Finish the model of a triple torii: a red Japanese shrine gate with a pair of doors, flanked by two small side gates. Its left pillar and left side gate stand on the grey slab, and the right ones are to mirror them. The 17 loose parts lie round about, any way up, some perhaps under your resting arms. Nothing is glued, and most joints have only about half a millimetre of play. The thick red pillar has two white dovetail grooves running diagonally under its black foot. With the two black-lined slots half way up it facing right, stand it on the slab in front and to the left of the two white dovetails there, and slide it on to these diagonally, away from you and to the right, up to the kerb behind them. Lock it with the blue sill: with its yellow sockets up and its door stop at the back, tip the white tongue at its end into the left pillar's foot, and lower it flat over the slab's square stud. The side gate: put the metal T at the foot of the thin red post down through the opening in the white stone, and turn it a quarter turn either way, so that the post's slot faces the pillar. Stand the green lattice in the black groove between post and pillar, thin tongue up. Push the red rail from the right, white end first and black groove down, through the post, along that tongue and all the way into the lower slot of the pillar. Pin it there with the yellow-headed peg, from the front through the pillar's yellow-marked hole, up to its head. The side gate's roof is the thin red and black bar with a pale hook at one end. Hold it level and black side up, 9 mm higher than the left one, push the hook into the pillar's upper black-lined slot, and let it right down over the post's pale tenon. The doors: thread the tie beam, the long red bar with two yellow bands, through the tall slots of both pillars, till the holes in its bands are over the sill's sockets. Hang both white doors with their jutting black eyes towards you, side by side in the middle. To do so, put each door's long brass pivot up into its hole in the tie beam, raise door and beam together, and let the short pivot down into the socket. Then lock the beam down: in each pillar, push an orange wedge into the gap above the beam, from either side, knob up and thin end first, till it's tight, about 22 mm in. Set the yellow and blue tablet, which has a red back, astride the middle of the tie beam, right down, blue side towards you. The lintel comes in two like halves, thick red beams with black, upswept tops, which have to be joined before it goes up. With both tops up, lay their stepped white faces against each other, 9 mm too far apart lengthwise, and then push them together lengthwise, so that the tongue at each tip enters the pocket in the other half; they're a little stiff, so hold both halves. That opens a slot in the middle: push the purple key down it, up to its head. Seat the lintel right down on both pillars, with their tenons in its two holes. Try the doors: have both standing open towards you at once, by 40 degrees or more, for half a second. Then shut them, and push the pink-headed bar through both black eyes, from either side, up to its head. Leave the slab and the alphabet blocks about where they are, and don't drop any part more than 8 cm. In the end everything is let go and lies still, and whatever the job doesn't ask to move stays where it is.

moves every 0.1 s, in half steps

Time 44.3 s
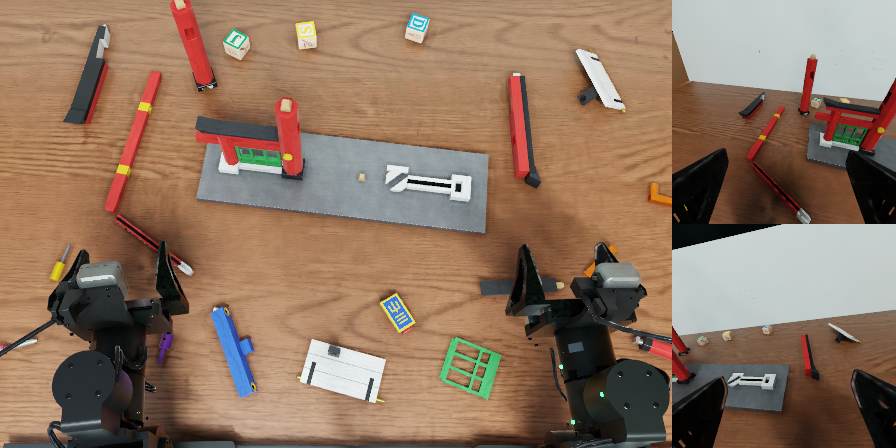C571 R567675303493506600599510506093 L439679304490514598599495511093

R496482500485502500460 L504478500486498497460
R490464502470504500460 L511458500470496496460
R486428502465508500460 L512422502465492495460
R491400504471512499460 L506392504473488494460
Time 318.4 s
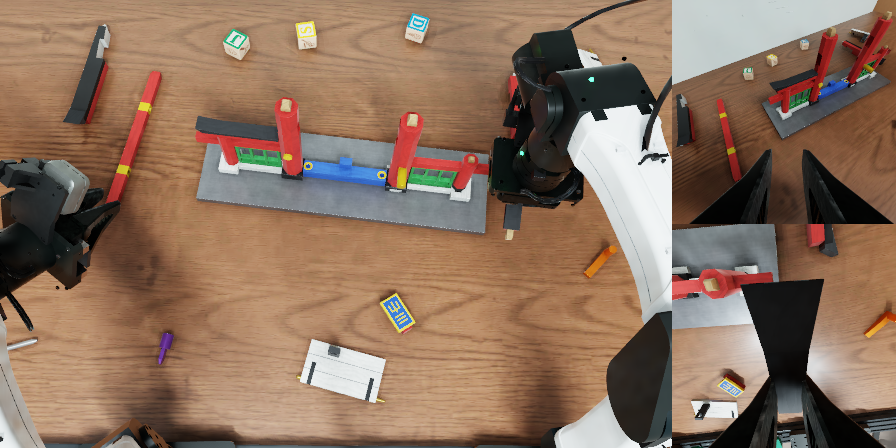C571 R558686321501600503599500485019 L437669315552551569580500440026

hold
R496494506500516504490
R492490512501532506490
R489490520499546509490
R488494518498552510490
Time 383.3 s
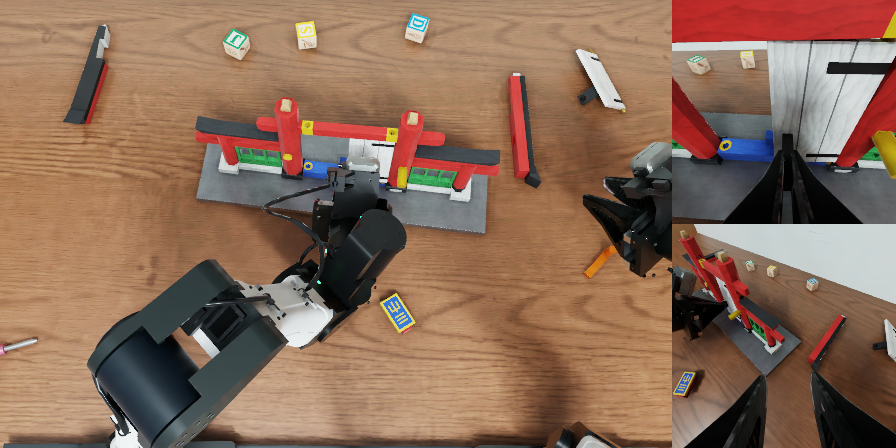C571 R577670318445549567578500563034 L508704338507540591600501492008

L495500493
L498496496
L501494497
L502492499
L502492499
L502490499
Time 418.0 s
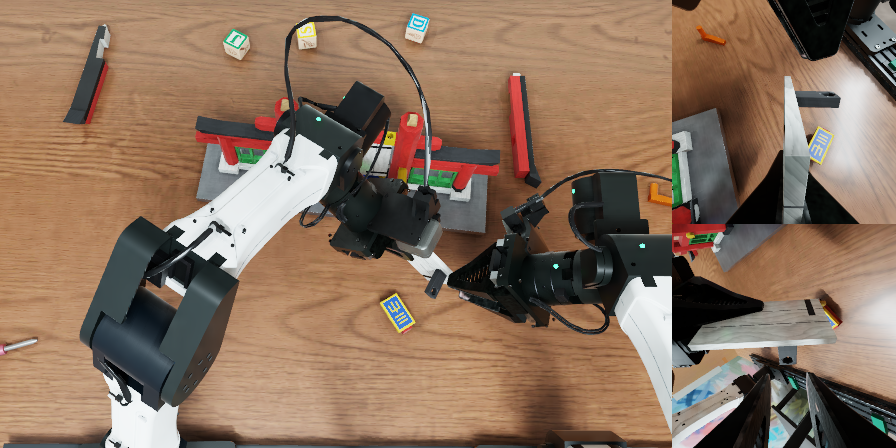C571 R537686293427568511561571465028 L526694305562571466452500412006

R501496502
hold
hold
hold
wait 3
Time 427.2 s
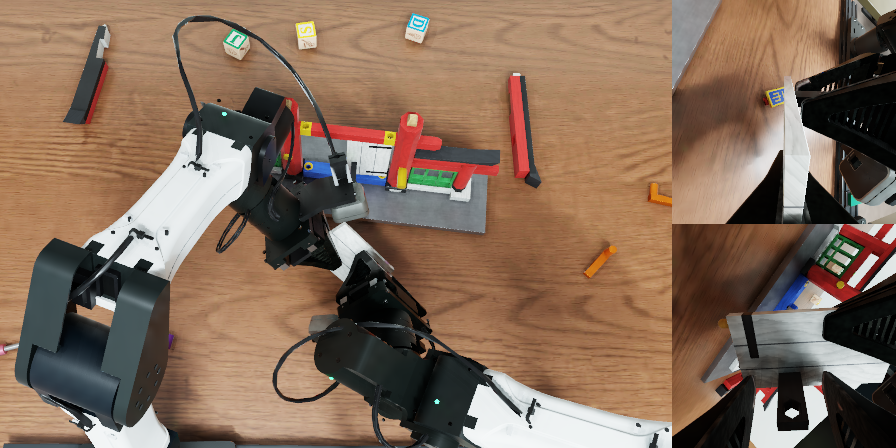C571 R513690302490551585439429536051 L502692302561571466511449415006

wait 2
R498496501
R498496501
R498496501
R498496501503500501462
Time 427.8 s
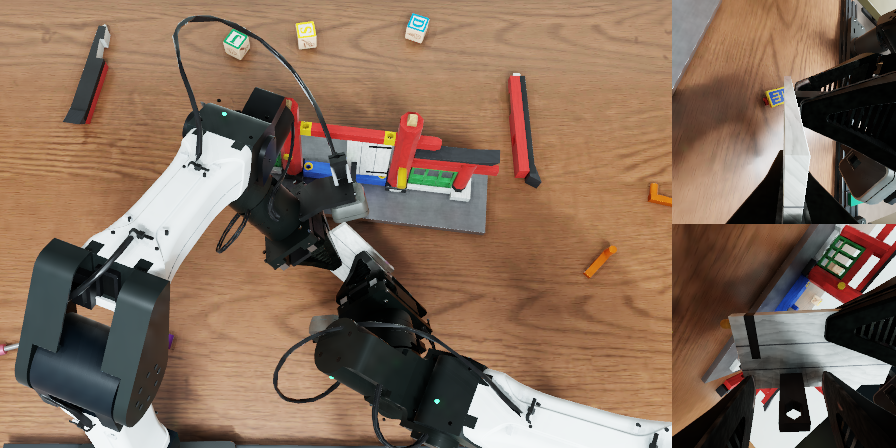C571 R513691302490552585439430536041 L502692302561571466511449415006

R498496501503500501462
R498496501501500502483
hold
hold
hold
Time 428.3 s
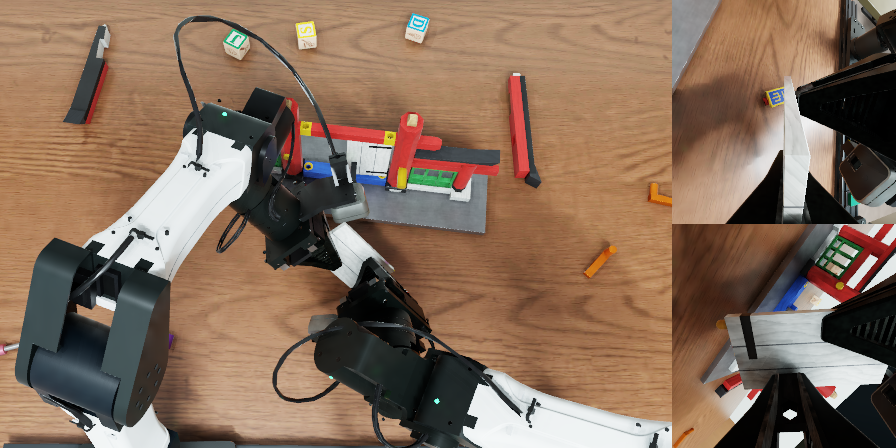C571 R513690302490551585439429535016 L502692302561571465511449415006

R500498500500500500490
R500498500500500500490
R500498500500500500491
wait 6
L500500500500500500536
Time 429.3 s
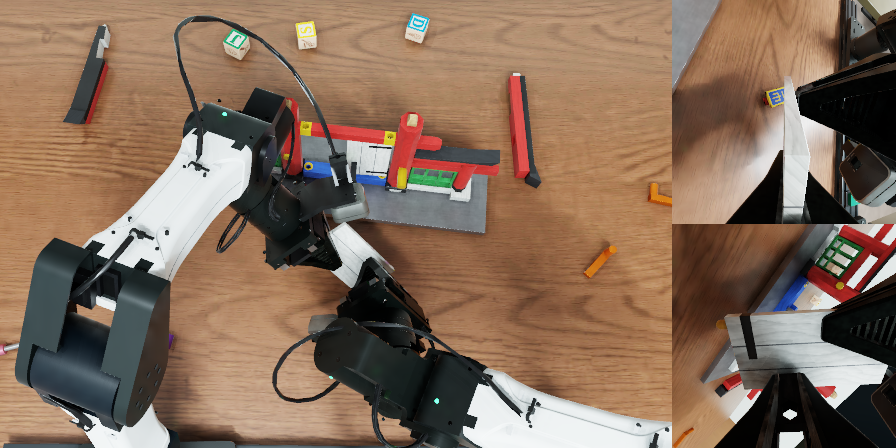C571 R513690302490551585439429536016 L502692302561571465511449415012

L500500500500500500536
L500500500500500500522
hold
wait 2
L492490506
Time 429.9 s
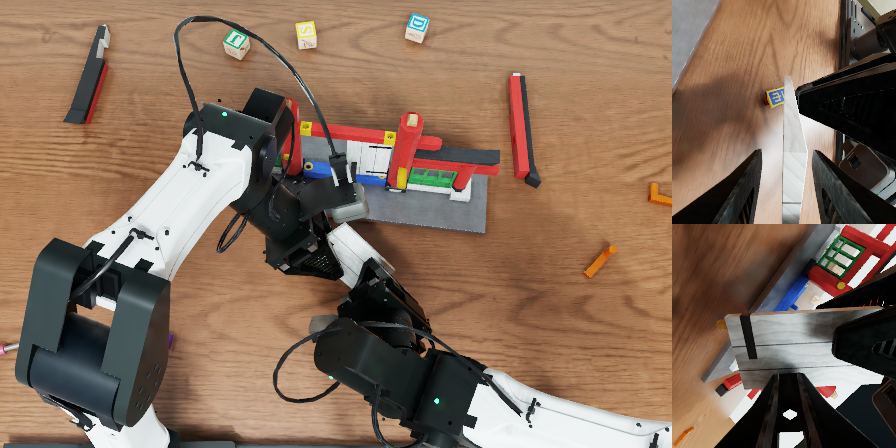C571 R513690302490552585438430536016 L502692301561571465511449415041

L482480510
L468466522
L460458528
L471474523
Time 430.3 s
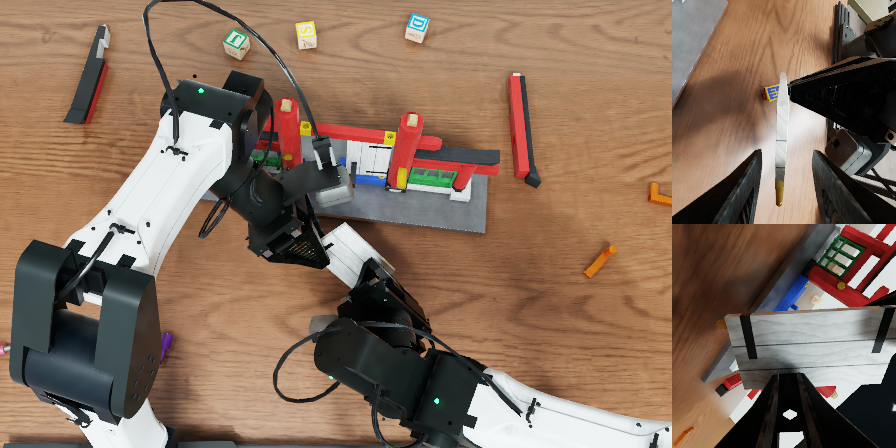C571 R513690302490552585438430536016 L497685304562570465512448416041

L486494513506504499500
L494506502
L496508500
L496508500
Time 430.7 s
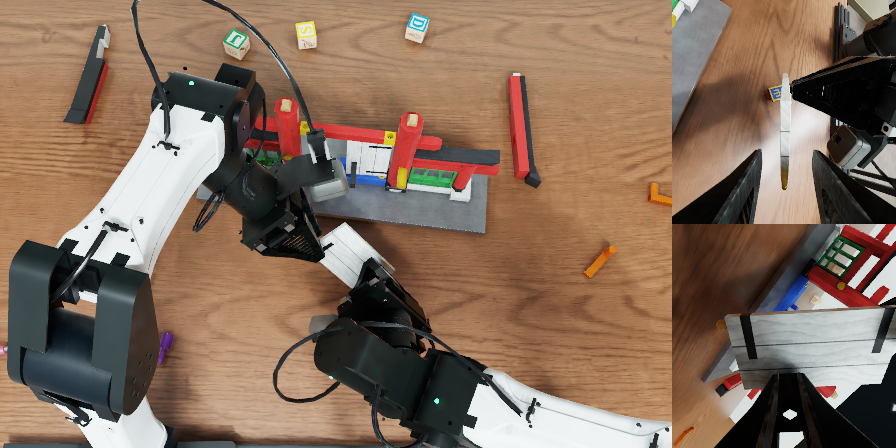C571 R513690302490552585439430536016 L496685305562571466511449414041

L496506502
L498506501
hold
hold
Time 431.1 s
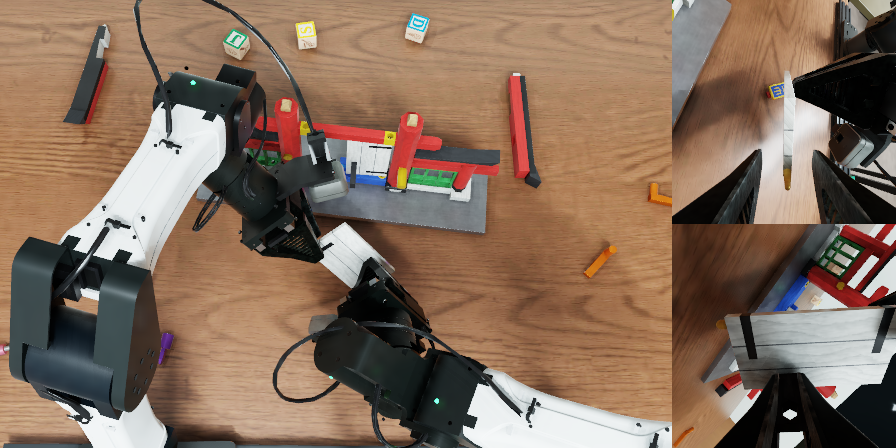C571 R513690302490552585439430536016 L496685305561571465511449415041

hold
hold
L480486504506490499500
L462472508514482498500
L438460507523472497500
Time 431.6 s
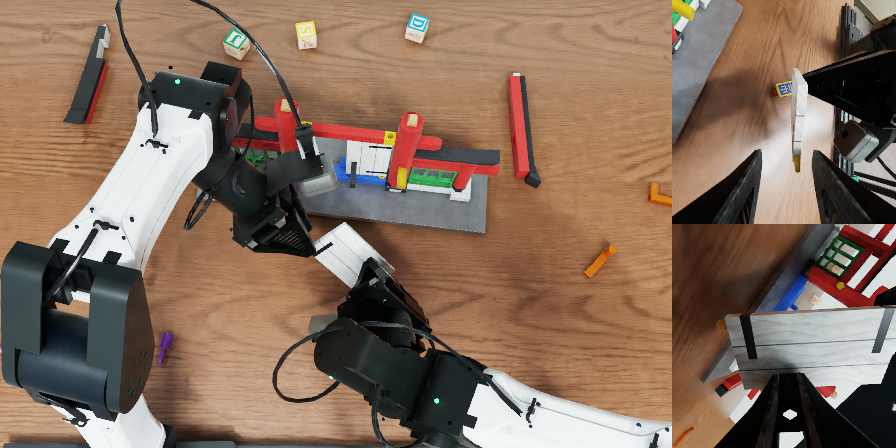C571 R513690302490551585439429536016 L492684307563572472515452413041

L426450501526466495500
L443458494520472496500
L443468494518472497500
L439474494518470497500
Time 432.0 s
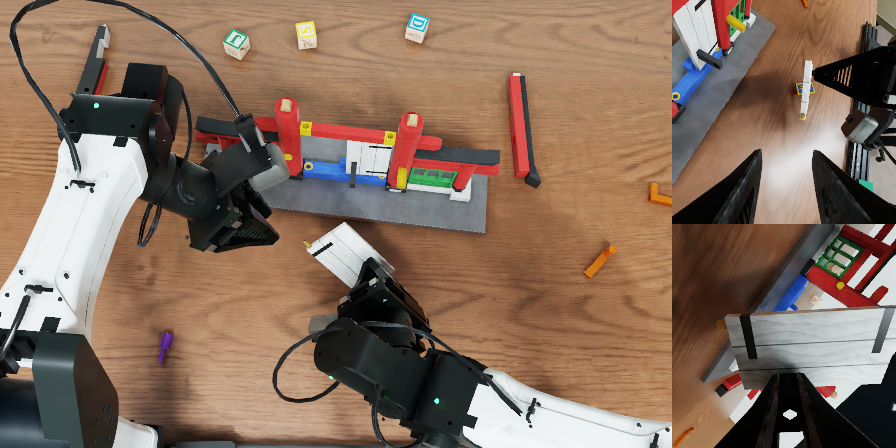C571 R513690302490551585439429536016 L481678310567573493529465411041

L447478492514474496500
L445474493517472495500
L440476497521470493500
L452480494517474493500
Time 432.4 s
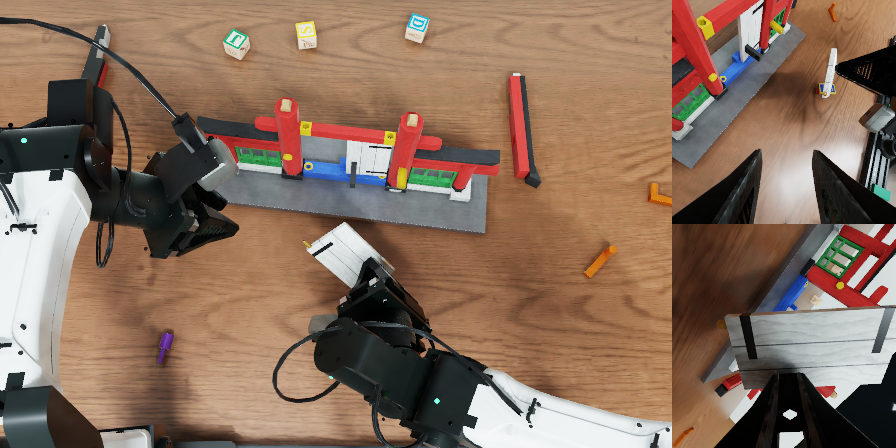C571 R513690302490551585439429536016 L469675312567573513544475414041

L454476494520474491500
L446478495524472490500
L457480492518476490500
L456480493519476490500
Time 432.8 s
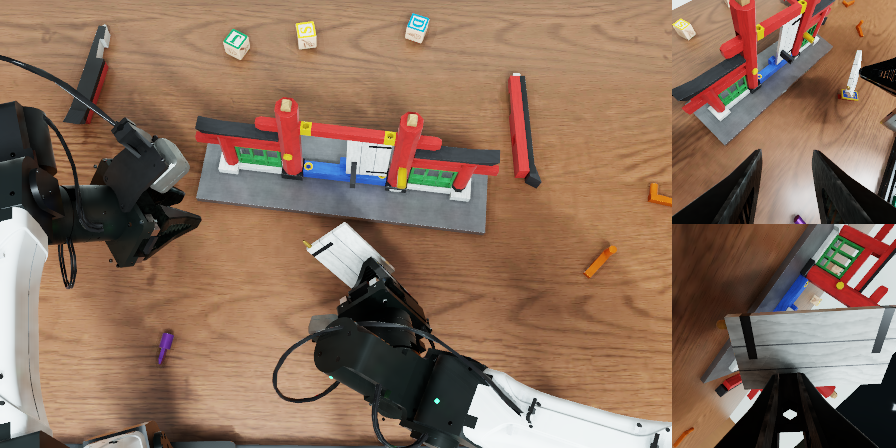C571 R513690302490551585439429536016 L458672313564570532557484419041

L449482498526474489500
L458486494519478490500
L460484493521478489500
L451486497526474489500
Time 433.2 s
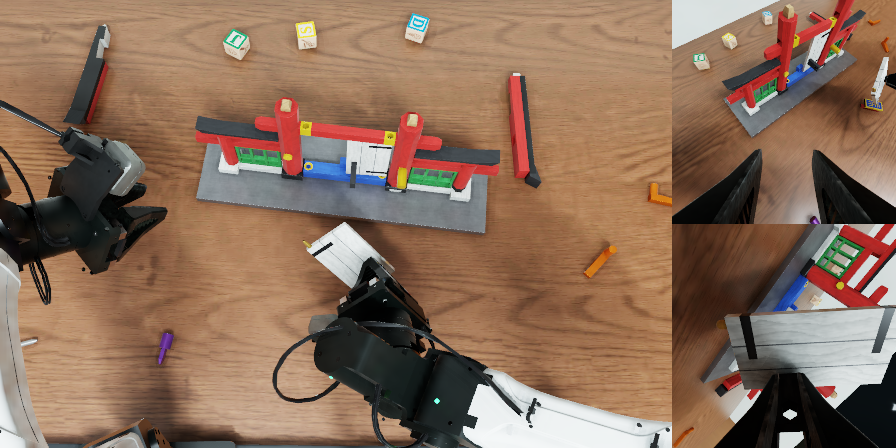C571 R513690302490551585439429536016 L447670315559564550569493428041

L463488494519480490500
L462494492521478489500
L452500499525474487500
L466502493518478486500
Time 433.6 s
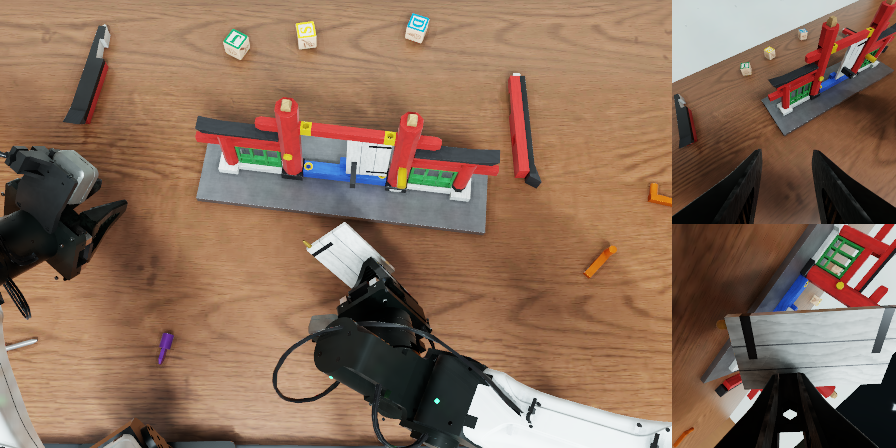C571 R513690302490551585439429536016 L436670317550555567579503439041

R494500507500508504490 L497498488507490486500
R491500515499514509490 L516494487503498488500
R485506526500524515490 L515494489502500490500
R489522531498534516490 L515496489503500492500
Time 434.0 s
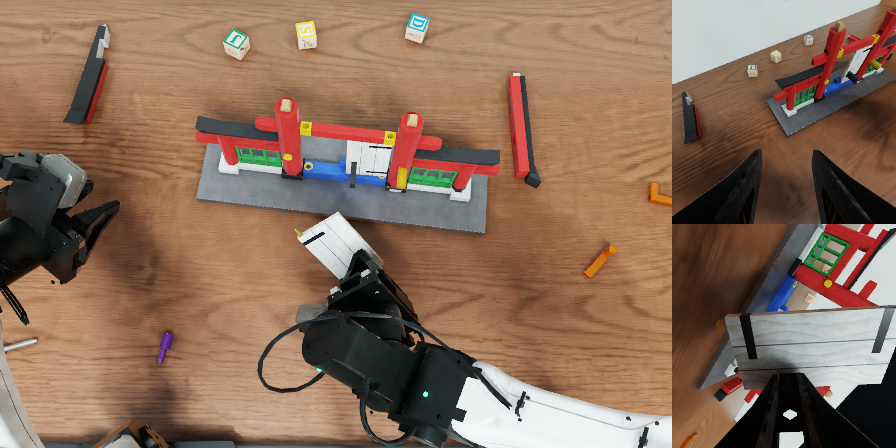C571 R509688305491550586446425538016 L435670316550553569581501441041

R490532537497542519490 L513498490501500493500
R489532541499546522490 L510498493
R488534544500548526490 L507498495
R488534544501550528490 L504500498
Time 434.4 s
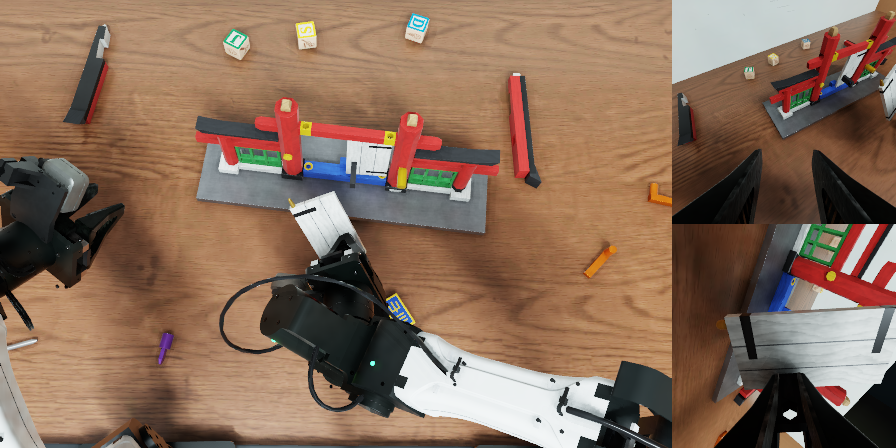C571 R505691311503552586462421549016 L437669315551551569581500441041

R490536543502550530490 L502500499
R488536544503550532490
R491536541504550529490
R491538539504548529490
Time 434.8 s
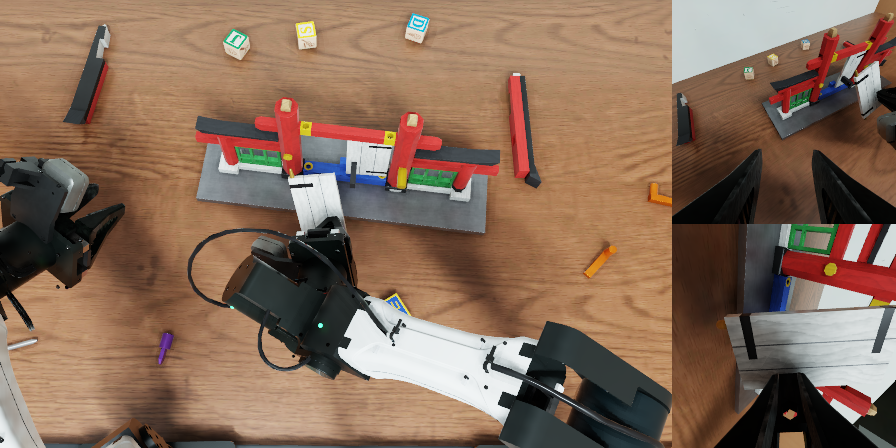C571 R501695318515554583485418555016 L437669315551551569581499441041

R494538542507542525490
R497538545509538522490
R507538543512530512490
R512536538511522506490
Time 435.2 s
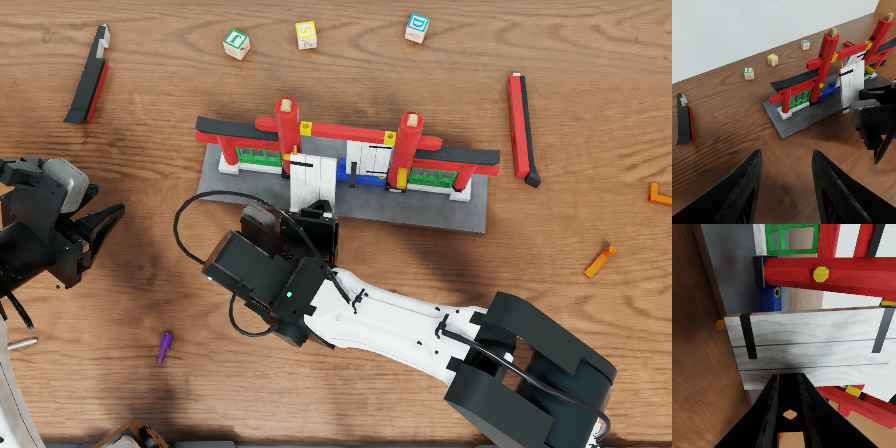C571 R498698325522553582505415553016 L437669315551551569581499441041

R516532528509514501490
R515528524507510497490
R515530520506508493490
R516536517504506489490
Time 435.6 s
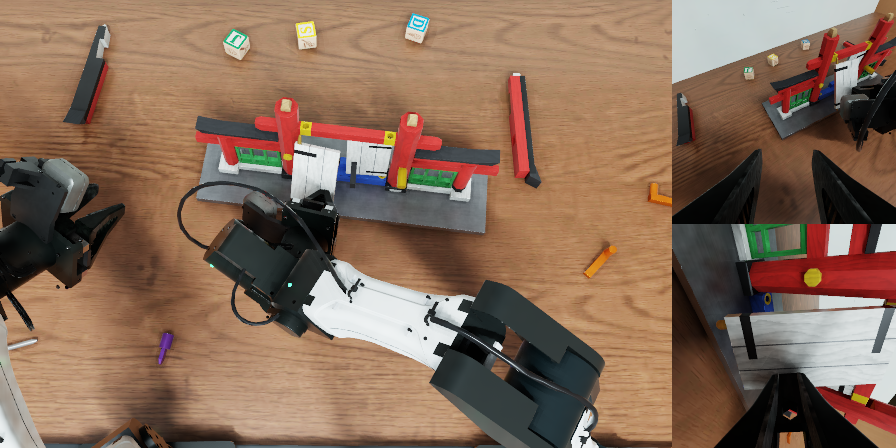C571 R498700329523550584511413549016 L437669315551551569581499441041

R517536514503504488490
R519534514503504488490
R522538510503504486490
R524544509502504484490
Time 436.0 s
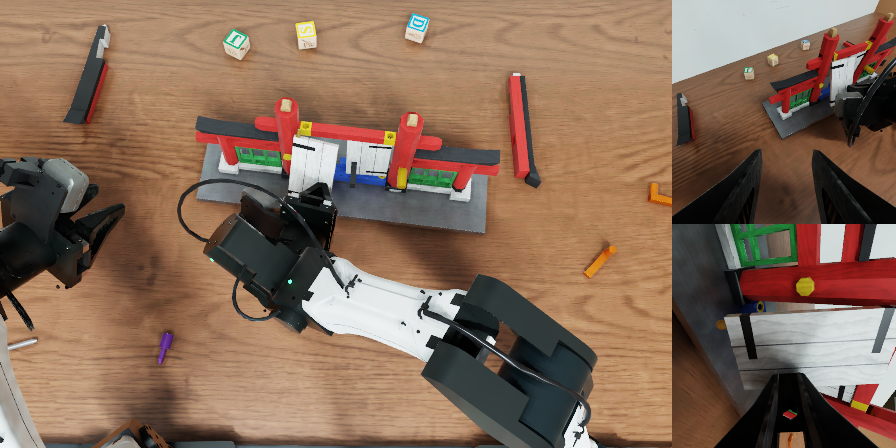C571 R497700331523546586512411544016 L437669315551551569581499441041

R525544507500504485490
R523544503496502485490
R522542501494502485490
R520542502493500488490
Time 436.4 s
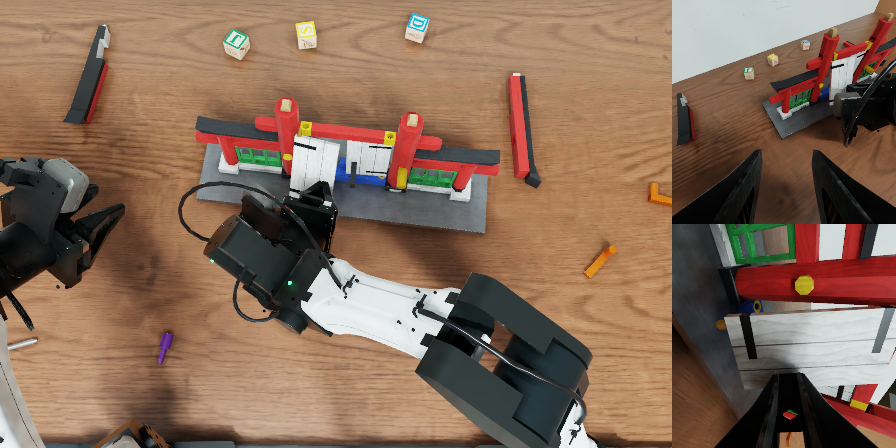C571 R498700332524544587512410542016 L437669315551551569581499441041

R520542502493500488490
R520542502493500488490
R520542502493502488490
R520542500493502488490
R520542500493502488490
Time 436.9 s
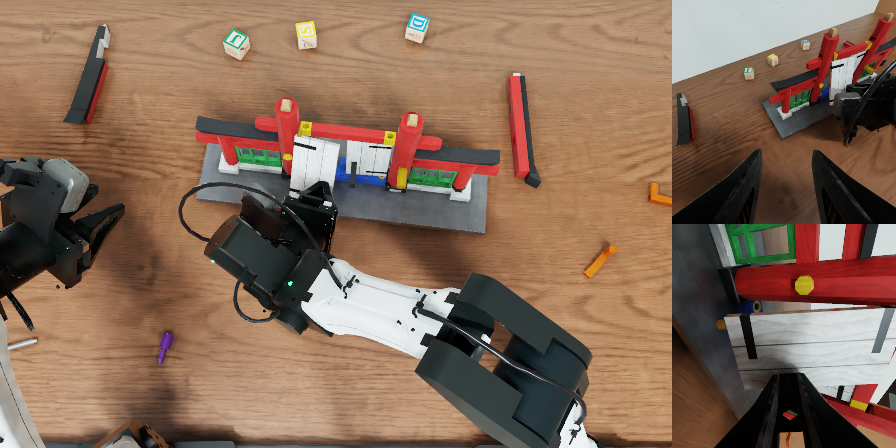C571 R498700332524543587511410542016 L437669315551551569581499441041

R520542502493502488490
R518540501491500489490
R517538499490500491490
R517538499490500491490
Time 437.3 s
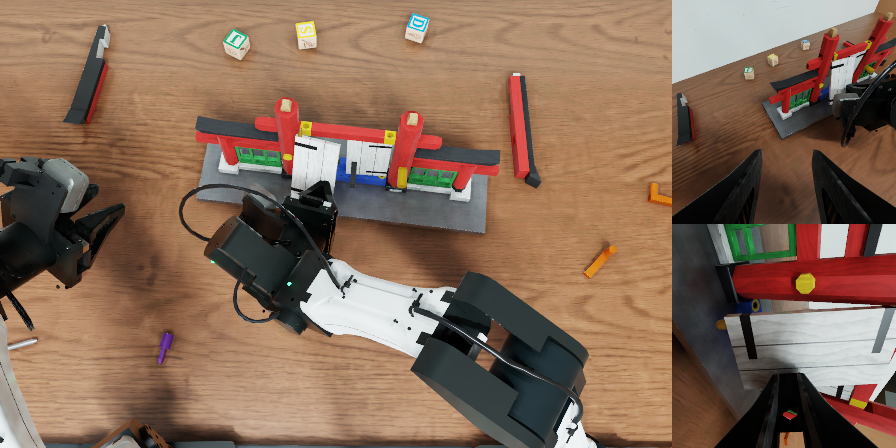C571 R498700332525542587510409541016 L437669315551551569581499441041

R517538499490500491490
R517538499490500491490
R514538498489500494490
R516538497489500494490
R515538500489500494490
R517536499491500493490
R515536500491500493490
R516536497491500493490
R516534497489500494490
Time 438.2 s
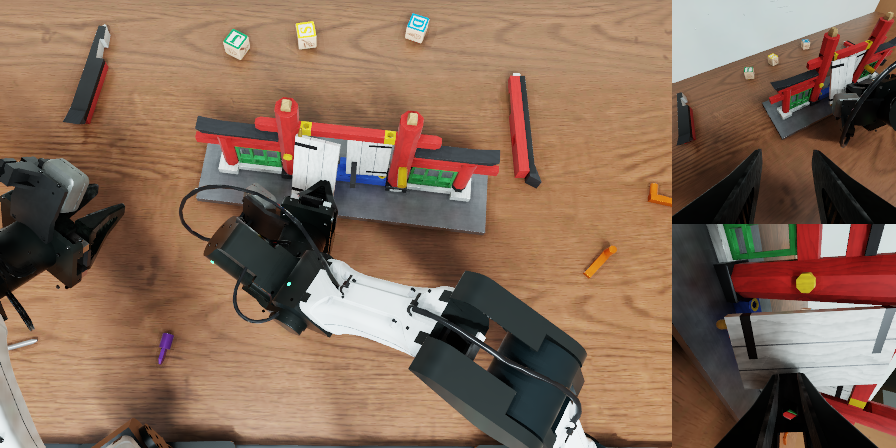C571 R498700332526541587510409540016 L437669315551551569581499441041

R516534497489500494490
R514534498489500494490
R514534498489500494490
R514534498489500496490
R514534498489500496490
R514534498489500494490
R514534498489500494490
R506514489492498497490
R496494480494498501490
R498496470488496498490
R495490467490496502490
R490476472497498508490
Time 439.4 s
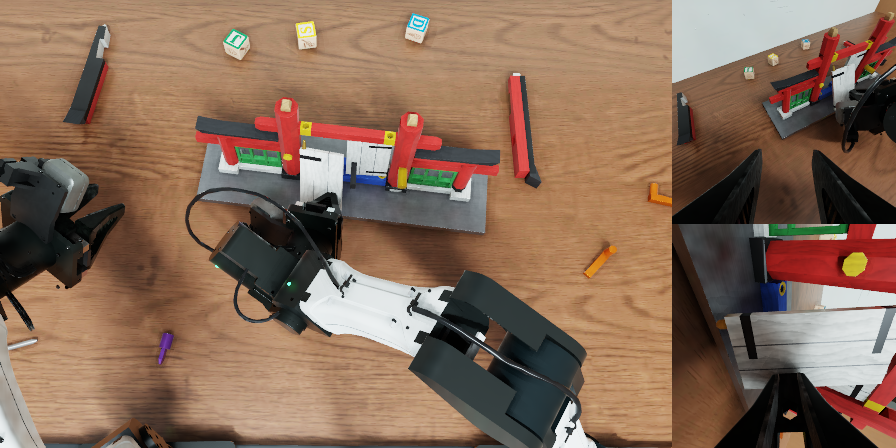C571 R501705329528549583502414550016 L437669315551551569581499441041

R486468478503500512490
R484462478503500512490
R485458476505500511490
R483454475504498514490
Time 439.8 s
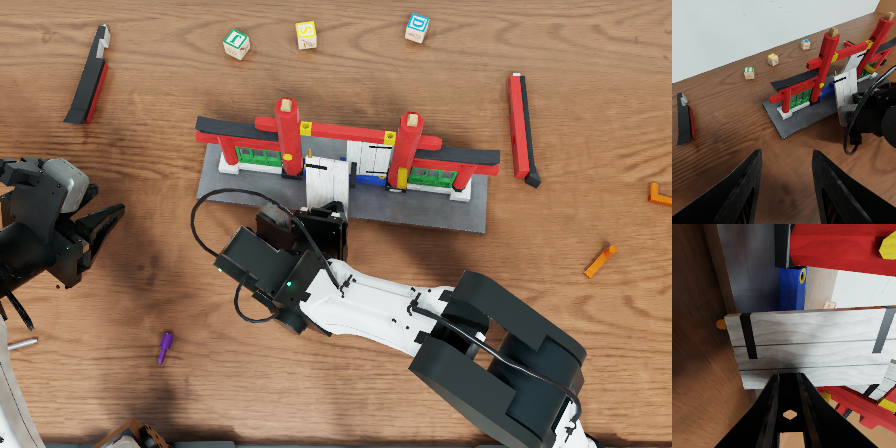C571 R503707327530553580500417555016 L437669315551551569581499441041

R478450475504498515490
R476446475506498515490
R472444481511498515490
R470442487513498516490
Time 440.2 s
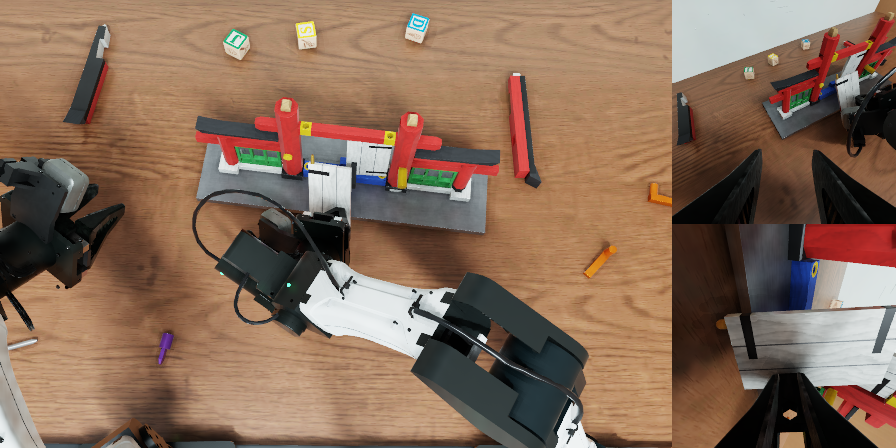C571 R504708325530555578500419558016 L437669315551551569581499441041

R471442488513498516490
R472442490513498516490
R472440490513498516490
R477448492512498512490
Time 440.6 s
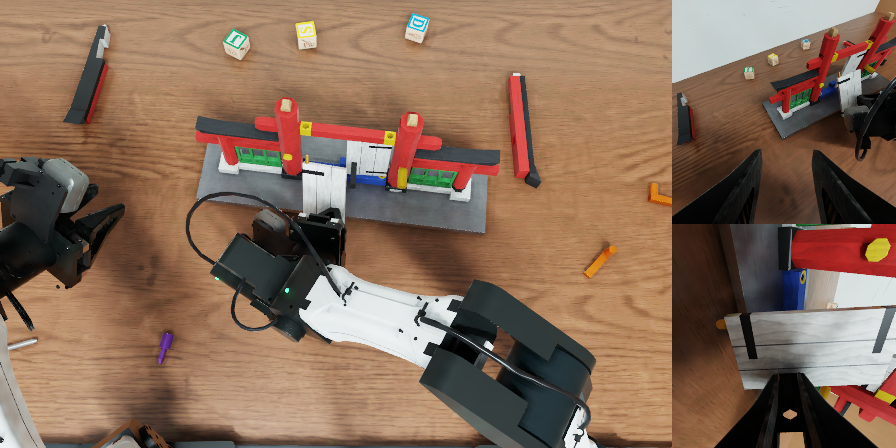C571 R501704324526555579503417556016 L437669315551551569581499441041

R487464499510500509490
R496480502508502503490
R501492502
R499494503
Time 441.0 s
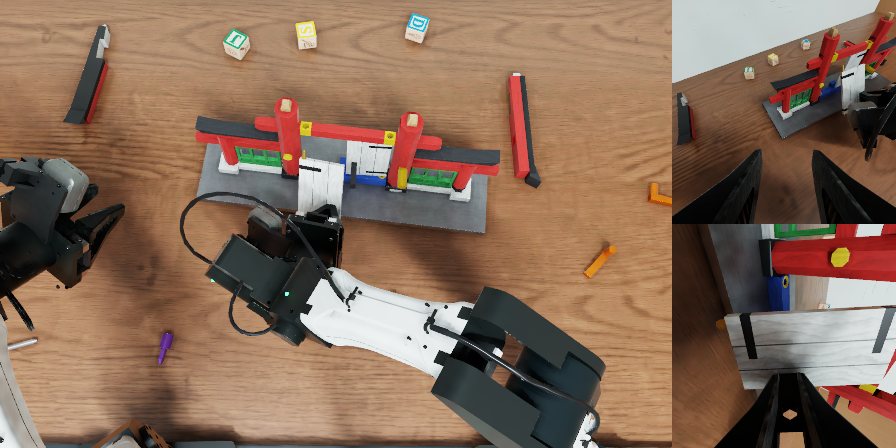C571 R500701324526553581505416553016 L437669315551551569581499441041

hold
hold
hold
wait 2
R500508511500502500490
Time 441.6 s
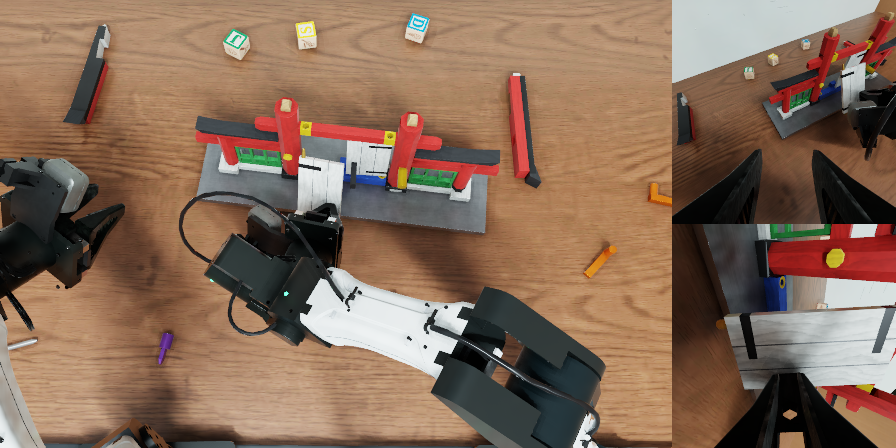C571 R500700324526552581506415553016 L437669315551551569581499441041

R502512521503506501490
R503516527504506500490
R508524529504506498490
R514534527502504495490
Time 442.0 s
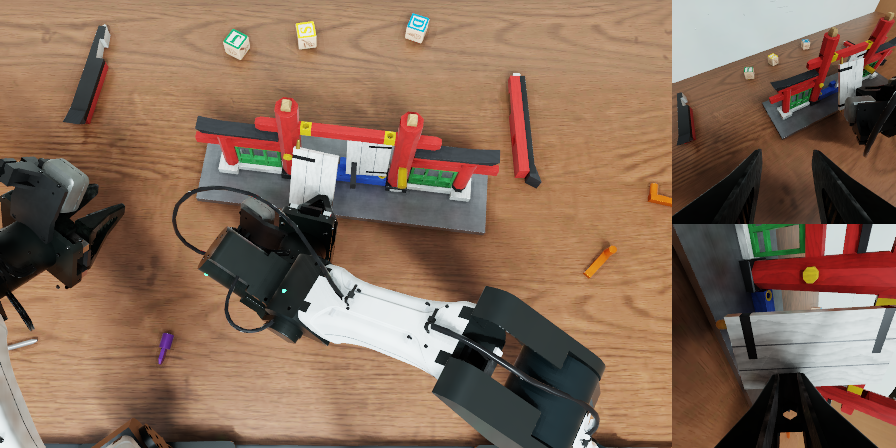C571 R498698327523550584511413548016 L437669315551551569581499441041

R518542527502504488490
R521542519498502486490
R524548516496502485490
R524550516496502486490
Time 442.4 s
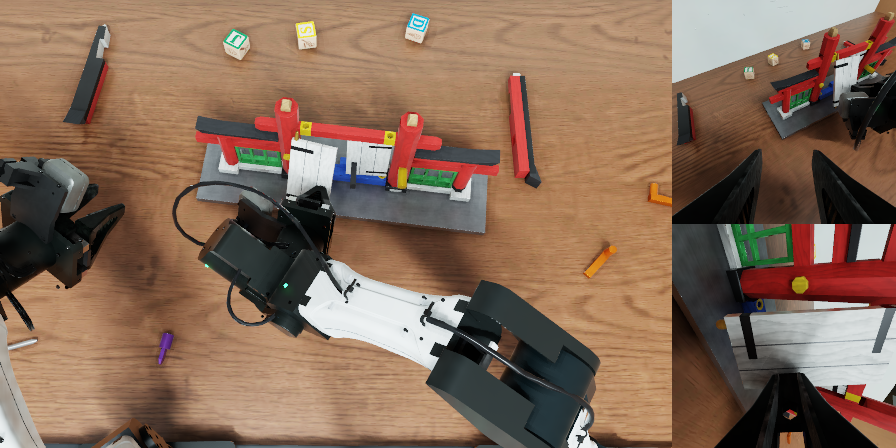C571 R497698330523547585513412545016 L437669315551551569581499441041

R527552512496502485490
R529558512495502483490
R531560511494502481490
R533562510492502482490
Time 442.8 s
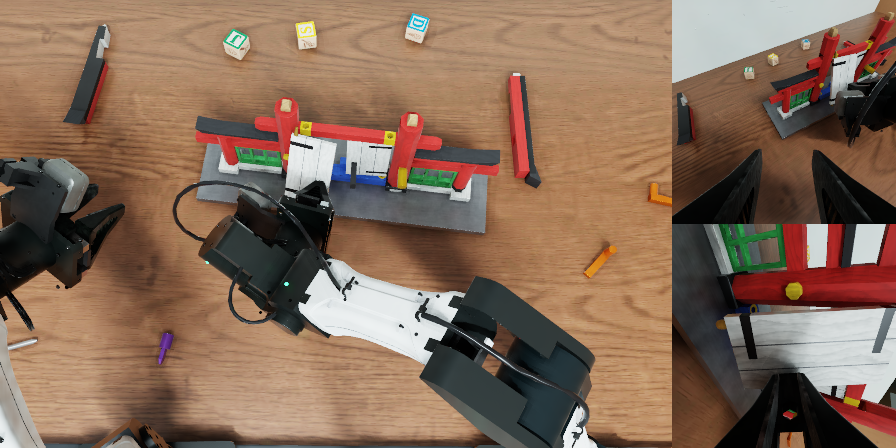C571 R497698331523544587513410542016 L437669315551551569581499441041

R532560508490502482490
R529560507489502485490
R528560505487500486490
R528560505487500486490
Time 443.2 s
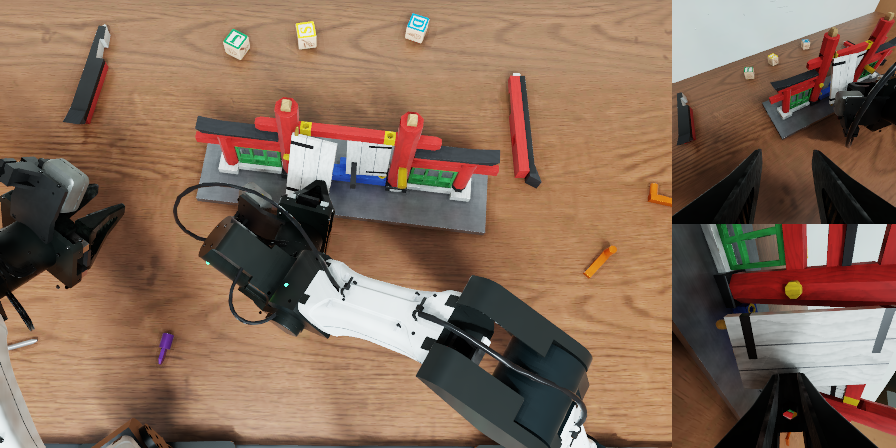C571 R497698331524542587513409540016 L437669315551551569581499441041

R528558505487500486490
R528558505487500486490
R523552503487500486490
R514540498488498492490
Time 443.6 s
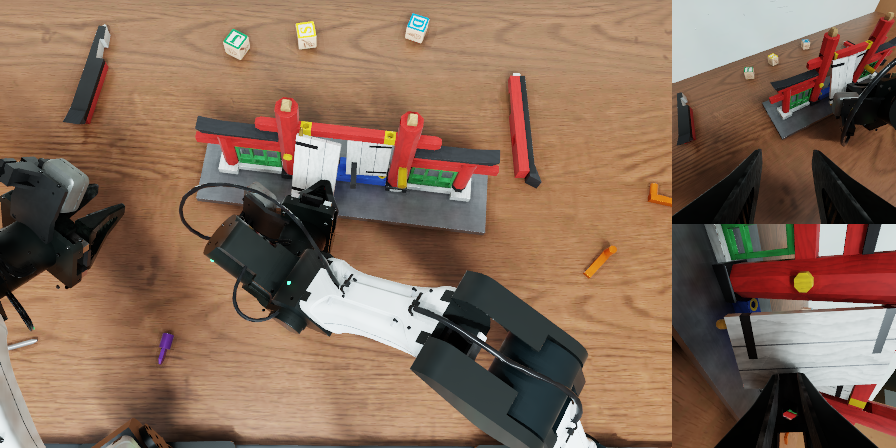C571 R498700332526542587510409540016 L437669315551551569581499441041

R514542498488498492490
R514542498488498492490
R514542498488498492490
R514542498488498492490
R514540498489500494490
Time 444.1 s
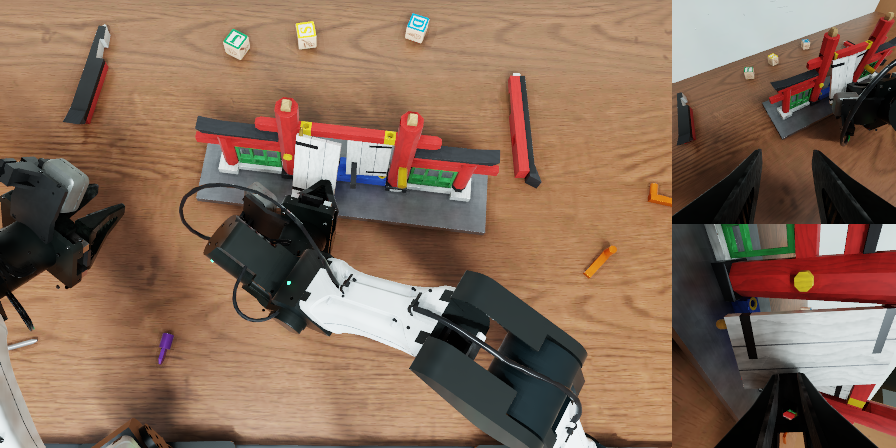C571 R499700332527541587509409540016 L437669315551551569581499441041

R514540498489500494490
R514538498489498494490
R514538498489500494490
R514540498489500494490
R514538498489500494490
R513538499489498494490
R513538499489498494490
R512538497489498494490
R512538497487498495490
R512536497487498495490
R512536497487498495490
R513536499488498497490
R512536497488498497490
R512538497487498495490
R504518489490498498490
R495498483494498501490
R497500477489498500490
R492498477491498504490
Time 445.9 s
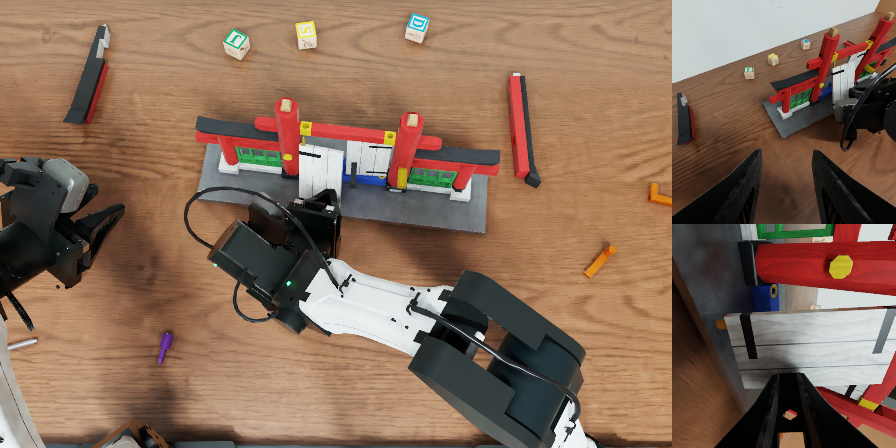C571 R501704330528547584503412548016 L437669315551551569581499441041

R488484481498500510490
R485478480500500511490
R483474481500500511490
R483470481501502513490
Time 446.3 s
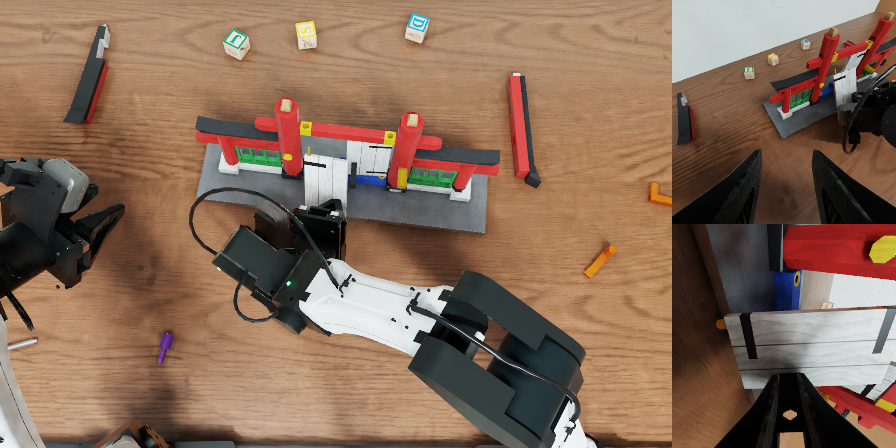C571 R503707327530552580501416554016 L437669315551551569581499441041

R480464484504502514490
R475458491509500516490
R470454496512500517490
R471452497513500516490
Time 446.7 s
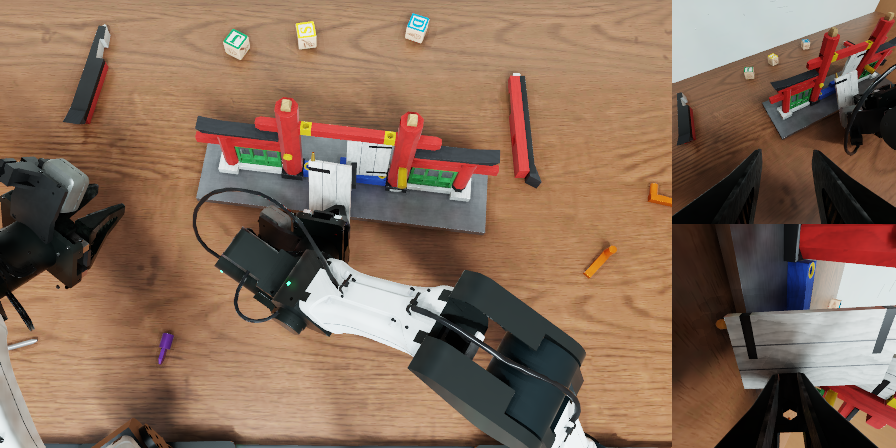C571 R504708326530554578502418557016 L437669315551551569581499441041

R471450497513500516490
R471450497513500514490
R471450497513500514490
R473452498513500514490
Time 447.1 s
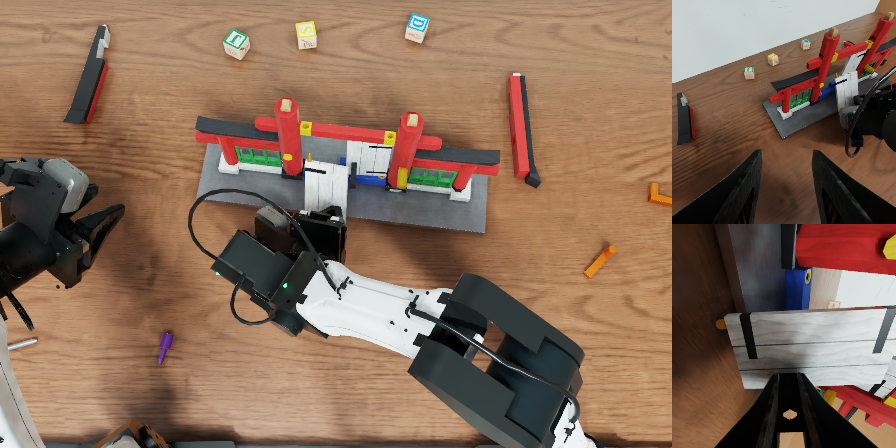C571 R502707326529554579504417556016 L437669315551551569581499441041

R481458502511500511490
R493468503509500505490
R497484503
R501496502
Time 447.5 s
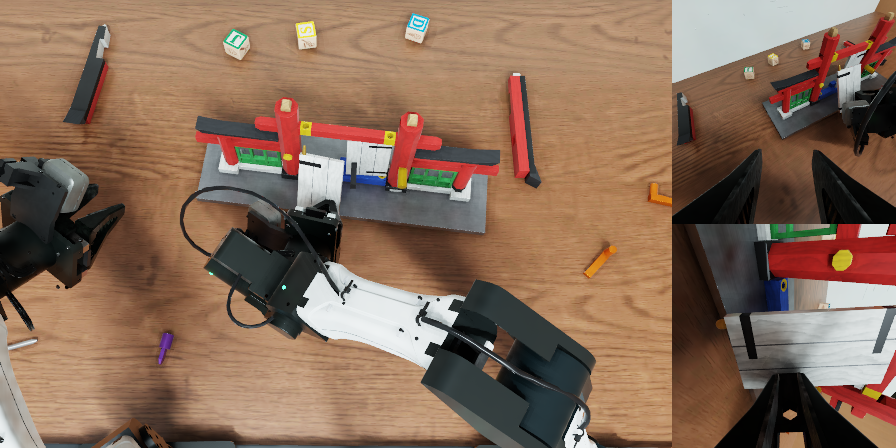C571 R500702326527552581507415552016 L437669315551551569581499441041

hold
hold
hold
R500504504500502500490
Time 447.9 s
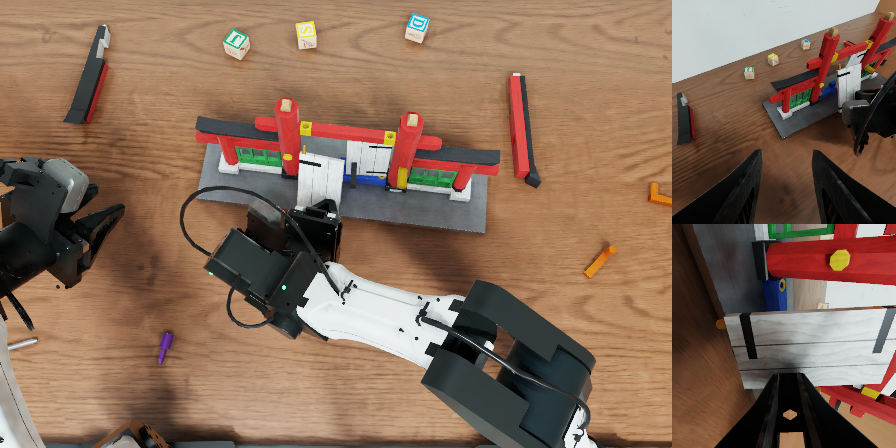C571 R500702326527552581507415552016 L437669315551551569581499441041

R504506509
R504508515504502498490
R507512521506502498490
R511518521504502494490
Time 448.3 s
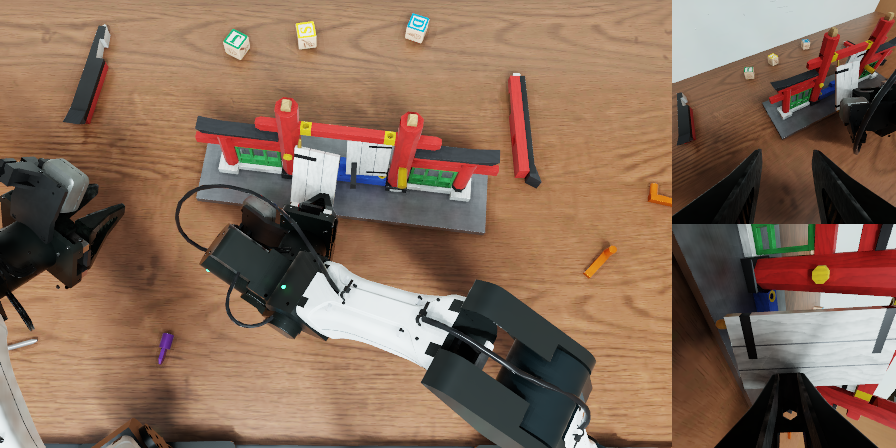C571 R498700328524549584511413548016 L437669315551551569581499441041

R517526519501502491490
R522532515497504488490
R526540515496504486490
R526544515496504486490
